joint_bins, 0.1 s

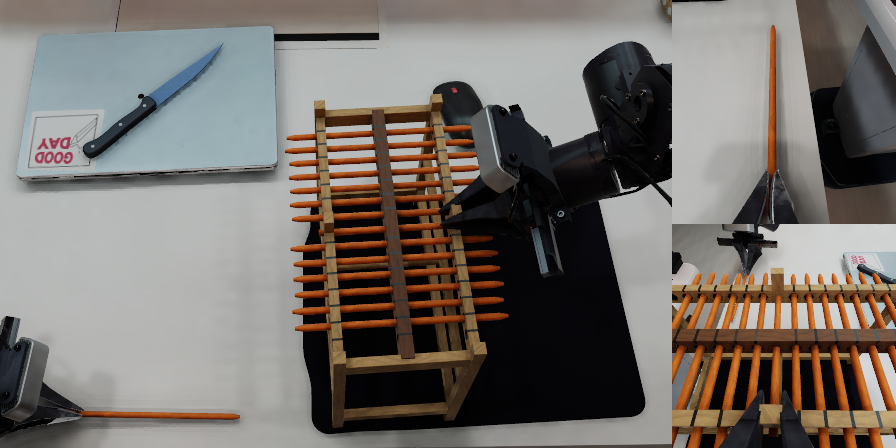R joints 2 108 95 -72 -59 -85, 359 -133 201, -2 86 -51, 100 2 -1, 12. L joints 22 113 56 -63 47 130, 246 266 20, -5 -80 -60, -100 6 0, 5. Camera 0 2 830, 49 -3 -87, -6 -100 1

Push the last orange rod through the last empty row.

128 128 128 128 128 128 0 128 112 130 114 131 129 0
